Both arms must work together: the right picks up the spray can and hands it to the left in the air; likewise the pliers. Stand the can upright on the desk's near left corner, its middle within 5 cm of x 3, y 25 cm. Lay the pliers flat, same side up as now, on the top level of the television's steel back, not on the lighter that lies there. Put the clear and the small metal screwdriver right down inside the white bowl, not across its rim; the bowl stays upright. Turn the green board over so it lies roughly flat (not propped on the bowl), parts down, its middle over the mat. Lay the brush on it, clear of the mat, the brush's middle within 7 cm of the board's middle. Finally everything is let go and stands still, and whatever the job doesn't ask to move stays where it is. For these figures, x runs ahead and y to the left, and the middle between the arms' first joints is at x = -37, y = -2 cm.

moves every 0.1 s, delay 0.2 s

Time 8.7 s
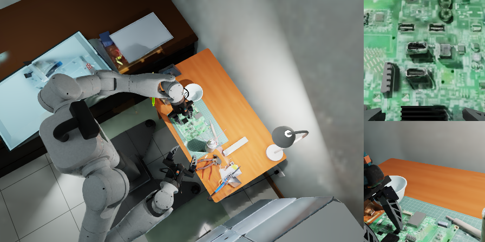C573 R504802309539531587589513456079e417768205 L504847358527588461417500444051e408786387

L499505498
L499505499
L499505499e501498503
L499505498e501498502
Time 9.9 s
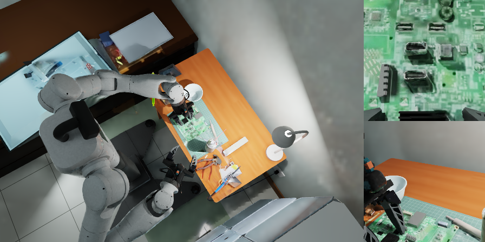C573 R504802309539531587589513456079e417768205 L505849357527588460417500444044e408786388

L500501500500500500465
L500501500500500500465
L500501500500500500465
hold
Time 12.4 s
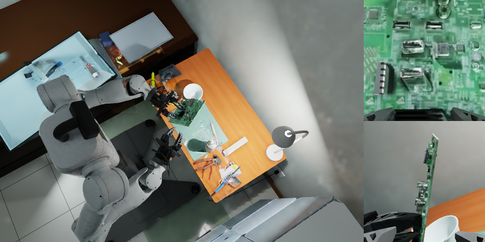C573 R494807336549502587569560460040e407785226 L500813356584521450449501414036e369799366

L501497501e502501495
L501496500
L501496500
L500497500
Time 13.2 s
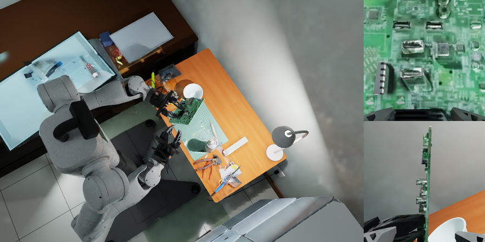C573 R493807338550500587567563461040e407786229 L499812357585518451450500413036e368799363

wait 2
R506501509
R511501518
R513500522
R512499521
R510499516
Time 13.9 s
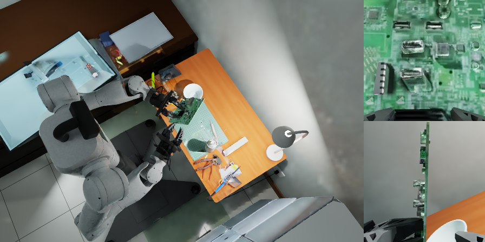C573 R496808343550500587567563461040e409789232 L499812357585518451450500413036e368799363

R508499513
R504501507500500501460
R501501502500500501460
R500501499500500500474
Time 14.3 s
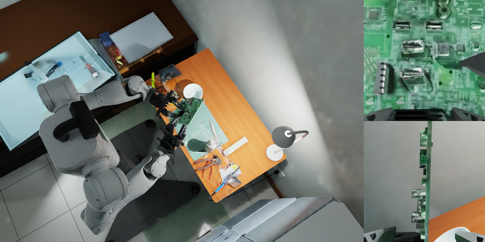C573 R499807349550500587567563461033e412793237 L499812357585518451450500413036e368799363

R500500499500500500494
hold
hold
hold
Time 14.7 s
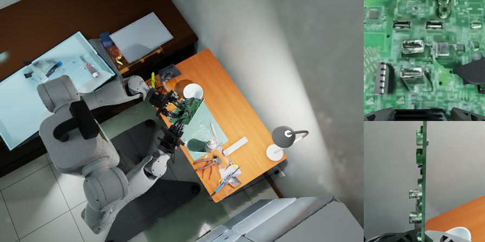C573 R500808349550500587567563461003e413793238 L499812357585518451450500413036e368799363

L501501500500500500517
L501501500500500500517
L500501500500500500515
hold
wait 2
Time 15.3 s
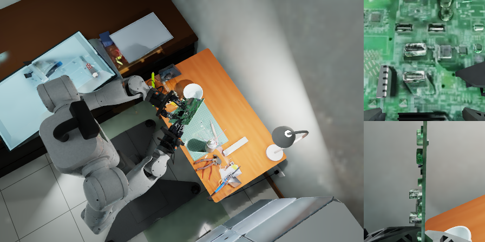C573 R499808349550501587567563461002e412793237 L500811357585518451450500413051e368799363

hold
L487498507
L474495514
L460492527502501500483
L452492533504503501483
R500501500498500496498 L460499537509507505490
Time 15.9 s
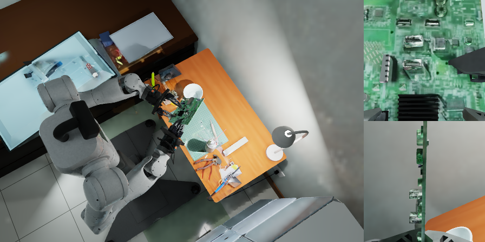C573 R499807349550500587567563461002e413793237 L492811360585518450449500414048e363797365

R500501499495500492498 L472505535513512508500
R500502498490500484498 L480508538517517509500
R501501496487501478498 L482511541520519510500
R500501496486501476498 L484512542521520511500
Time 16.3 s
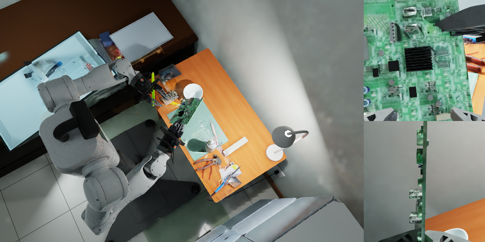C573 R499808349550500587571558459002e413793237 L478811371577529443440504420035e356791374

R499501496485501475498 L484512540520520511500
R499501496485501475498 L484511540520520511500
R499501496485501475498 L483511540520521511500e526466540
R499502496485500475498 L484513539520521511500e526467535
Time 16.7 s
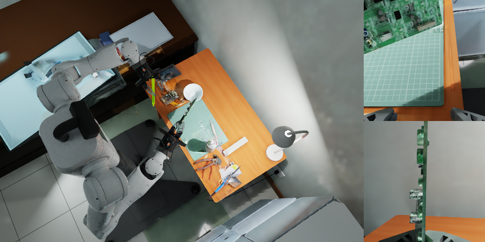C573 R500808347551500586584520450002e416792233 L469817387551558436418512444035e364782395

R499502495485500475498 L483517539520520512500
R498506494485501475498 L487533529518519511500
R496510494485500475498 L489547525517517510500
R494517492484499476498 L493545512511512507500
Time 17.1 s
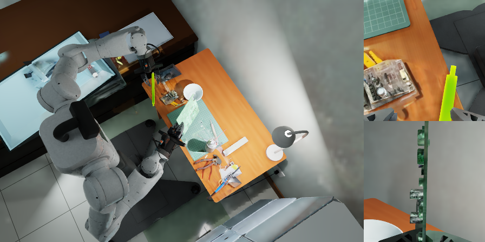C573 R500808345552499585581470450002e419791229 L461826404518583448403508479035e375769409

R493520490484499475498 L496535506506508505500
R491524490485498475498 L499518503503504502500e508493505
R491526490485498476498 L501504500e503486509
R491527489484498476498 L499498504
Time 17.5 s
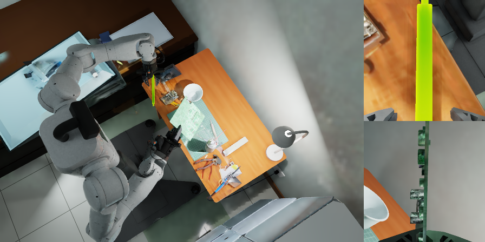C573 R497814342551499586563432462002e421789225 L458843409502591459400500495035e383769410

R491527489484498475498 L501498500
R491528489485498476498 L502498499
R492528490485498476498 L502498499e501488506
R496537493486499479498 L502498500e502485508
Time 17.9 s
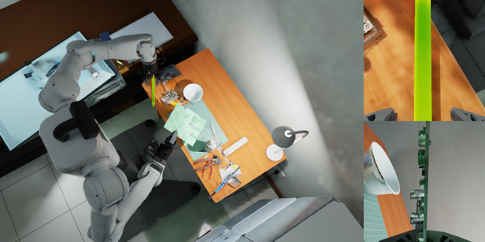C573 R494824338548500588533407482002e423788223 L457844410502591459400500496035e383766412

R498545496488499481498 L498500503
R500537499493499488498
R501525501497500495498
R502515501
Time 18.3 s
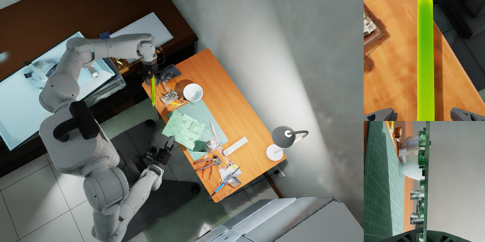C573 R492839336546503589505400500002e426790225 L458843410502592460400500496035e384763413

R500512500 Le502486506
R500506500500500499515 Le502488506
R500502500500500499515 L498500502
R501500500500500499511
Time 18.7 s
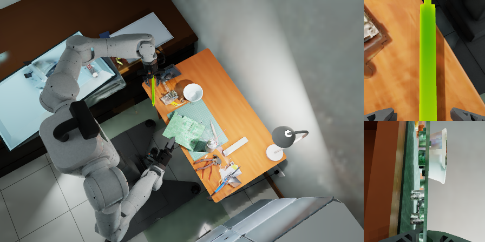C573 R492846336547503588502400502004e428792229 L458843409502591459400501496035e384761414

hold
hold
hold
hold
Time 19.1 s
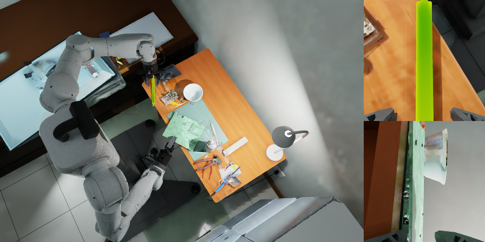C573 R492846336547503588501400502016e428793229 L458843409502591459400500496035e384760414

R494501489
R488501478
R487499472500500504540
R491494473502501507540
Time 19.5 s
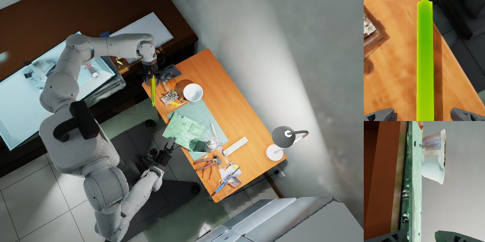C573 R491846334547502588501400502016e428792227 L458843409502591459400500496035e384760415

R498482477505501515540 Le502491504
R503474480507501521529 Le503490504
R509466481508502524517 L498500502
R511466480509502527506
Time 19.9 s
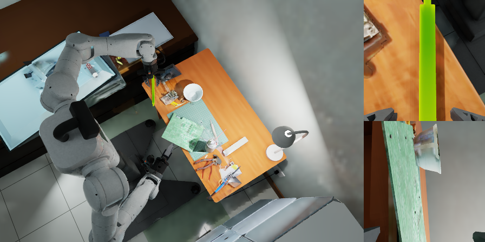C573 R488843325547505588514401498061e425786220 L458843409503591459400501495035e384758415

R519471482510505526500
R526478484509507526500
R532484487509508526500
R537486487509509525500 Le503491504
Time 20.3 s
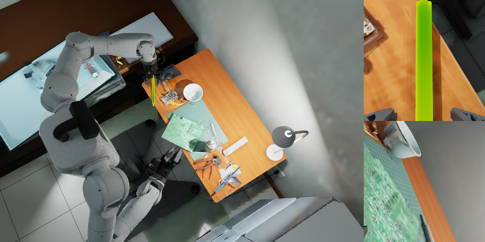C573 R494831317549511586550415483077e424776210 L458843409502591460400500496035e384758415

R539487488508510525500 Le503490504
R539486489508509525500 L499500502
R539485489509509524500
R540486488509510524500
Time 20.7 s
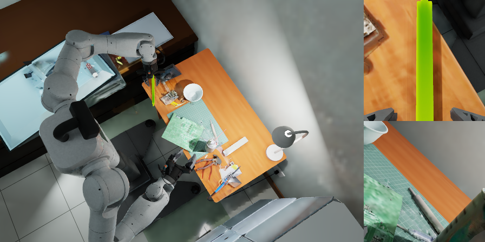C573 R510826311554524580578450462077e427774207 L458843410502591460400500496035e385755416

R536490497508509523500
R533494506508508521500
R524499512507505515500
R517501515505503510500 Le503493503
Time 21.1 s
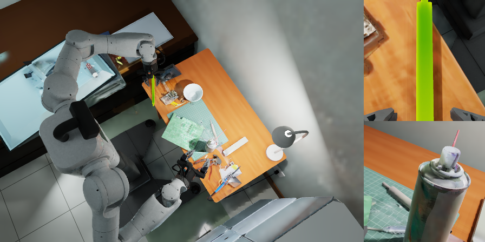C573 R524823308554535576583486447077e433777209 L458843409502591459400500496035e385755417

R507502510502501505500 Le503493502
R503498504 L499500502
hold
hold
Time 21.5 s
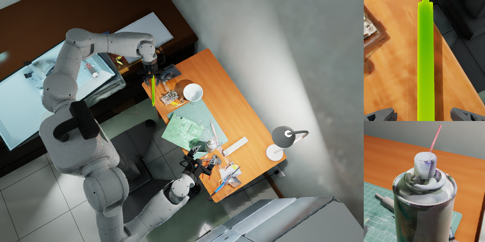C573 R530824312553538576582500443077e437781213 L458843409502591460400500496035e386753417

hold
hold
hold
hold
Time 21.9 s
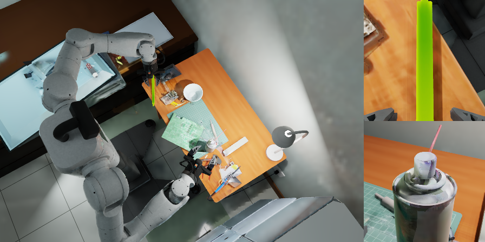C573 R530824312553538576582499443077e437781213 L458843409502591459400500496035e386753417

hold
R506505510 L499504494
R512510520 L498508487
R516510525 L497511487
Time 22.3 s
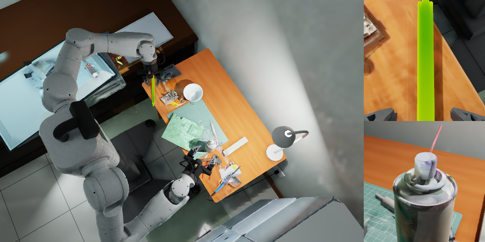C573 R530824313553538576582499443077e438782214 L458843409502591460400500495035e386753417

R517509525 L497510492
R514507520 L499509496
R510505514 L499510498
R505502507 L498510498
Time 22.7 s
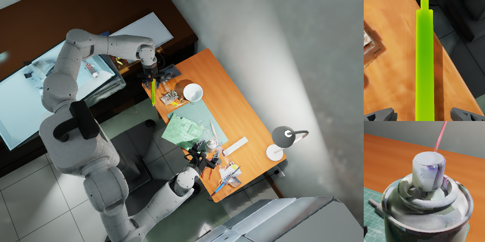C573 R536828322553538576582499443077e444787220 L458846406502591460400501496035e385754417

R502501503 L498510498
L498506498
L499503499
R500500500501501501460 L499501499500499501465
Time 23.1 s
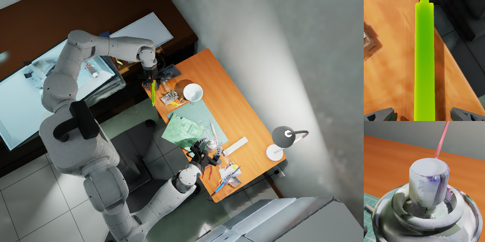C573 R538829324553537576582499443077e446789223 L458849406502591460400501496035e386755416

R500500500501501501460 L499501499500499501465
R500500500500500500460 L499501499499500500479
R500500500500500500460 L499501499499501500488
R500500500500500500460 L499501499500500500488
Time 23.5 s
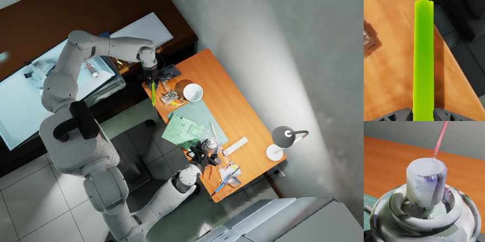C573 R538829324553537576582500443050e446789223 L458850406502592460400500495013e386756416

R500500500500500500460 L500501499500500500488
L499501500
L499500500
hold
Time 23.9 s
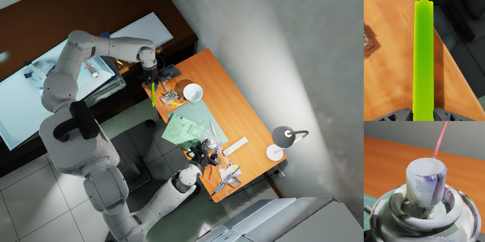C573 R538829324553537576582500443050e446789223 L458850405502591459400500495012e386756416

hold
L501486498500499500490
L502472496
L517463483500494499490
L528463469501490499490
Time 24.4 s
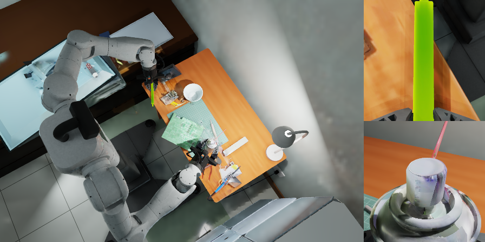C573 R538829324553537576582500443050e446789223 L457849405501591459400499494012e386755416

L534470455500488499490
L538478450500486498490
L539485447500487498490
L538487446500487498490
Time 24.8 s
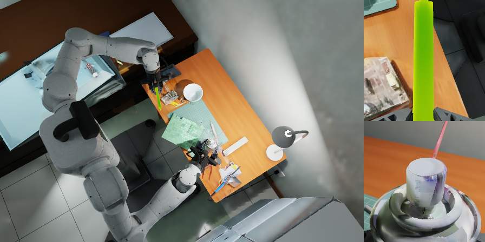C573 R538829324553537576582500443050e446789223 L467836391508592461403498477013e386753417

L537493446499488499490
L537497445499489499490e531526483
L537502446500489499490e533530477
L537504445499489499490
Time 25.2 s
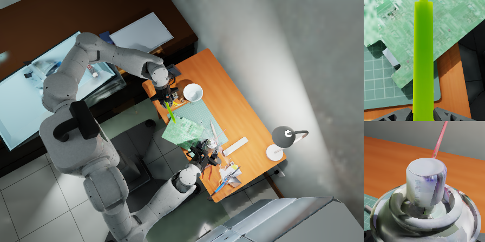C573 R538829324553537576582500443050e446789223 L481833373516592463409499459013e395757415

L533510454499491499490
L529514460499492500490
L517521476499495500490
L508525488
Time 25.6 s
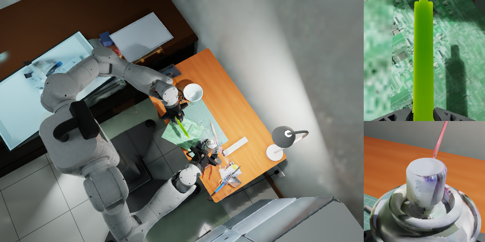C573 R538829324553537576582500443050e446789223 L497836350523591466417500445012e409770404

L502522500
L501515499
L501507501501500500520
L501502501501500500520
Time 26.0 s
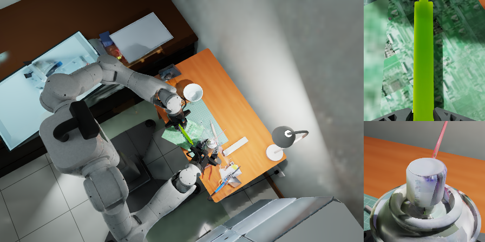C573 R538829324553537576582500443050e446789223 L500844345524591466418500442012e412775398

L501499501500500500516
L501499501
L501499501
L502498501
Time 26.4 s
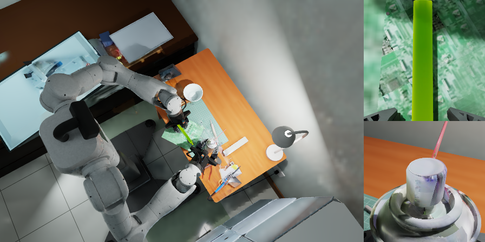C573 R538829324553537576582500443050e446789223 L500846345523591467418500442031e412775398

L501498501
R500488500 L500486503
R499475501 L498473505
R492464513501495499490 L496464515495498494540
R484463523501490499490 L493462522491497490540
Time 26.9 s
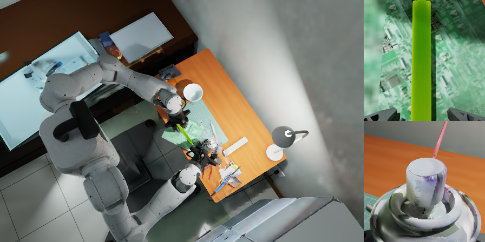C573 R537827324553538576582500443050e446789223 L499843346523591466418499442031e411774399

R475472536501485499490 L487471536486494487534
R469483545501481499490 L485476538482493483515
R466490549501479499490 L480481547481491483506
R468490548501480499490 L480480546480492482500
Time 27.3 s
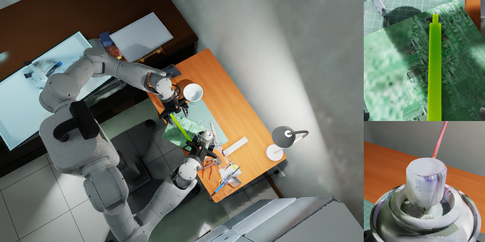C573 R531817332543538582588501453050e450787222 L497830353535582456420502440073e398772406

R468490548501481499490 L481481547481492482500e448496497
R467489549501480499490 L481484548482491484500e459498493
R466490549501480499490 L490490533483492486500
R468489548501481499490 L499496521485493488500
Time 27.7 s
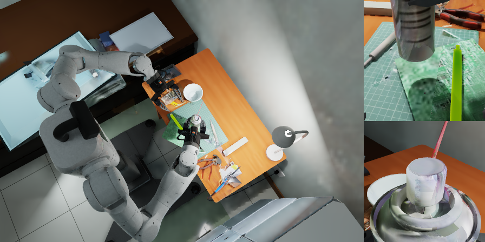C573 R516815351517538591598501481050e459788229 L490820371560553440428504431078e373770408

R475490539501485499490 L507501504488495491500
R482491529501489499490 L510505499492496494500
R492495515501494500490 L507503497496498497500
R498496506 L502502500
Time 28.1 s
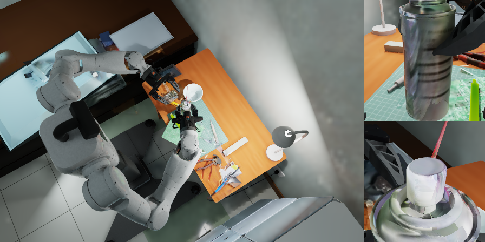C573 R502812370492538592600500509050e469790241 L490817380574525437435501424078e368773404

R501497501
R499497502
R499497502
R499497501
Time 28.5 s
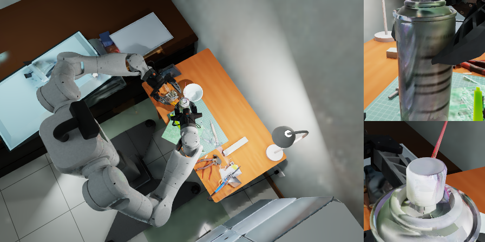C573 R501812372489538592599500512050e471790244 L491817379575523438436500423078e369775403

R499498500
hold
hold
hold
